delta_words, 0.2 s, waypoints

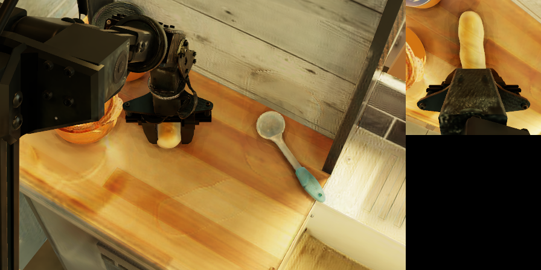R -40 629 369, -1 100 -2, 100 1 1, 30. Camera 645, 0 87 50, 100 0 0

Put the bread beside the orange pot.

R left 2 up 1 away 4 tipaway 1 close 30
